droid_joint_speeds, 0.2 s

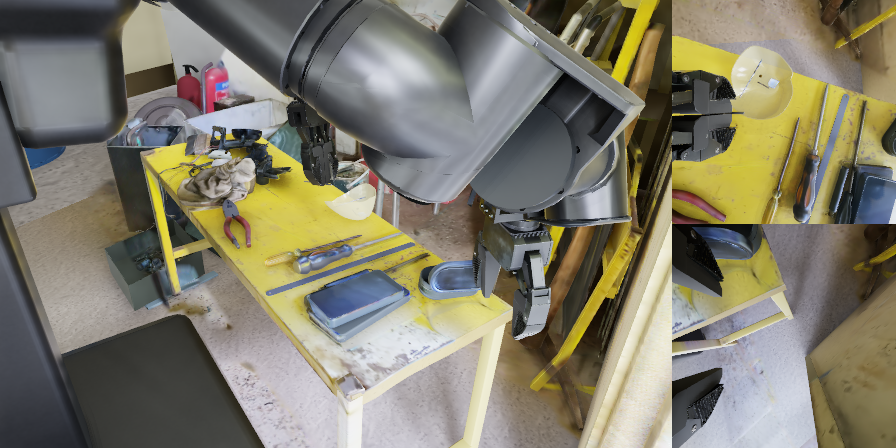R joints -44 -51 57 -74 -134 46 -63, 417 -327 47, 1 0 -100, -37 -93 0, 81. L joints -65 44 -85 -106 38 65 -29, 411 140 88, 4 -23 -97, -97 -26 2, 2. Camera -86 -667 535, 47 72 -51, 84 -55 0

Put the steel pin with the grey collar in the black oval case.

[0.00, 0.00, 0.00, 0.00, 0.00, 0.00, 0.00, 0.00, 0.39, -0.26, 0.63, 0.06, 0.35, 0.40, 0.48, 1.00]
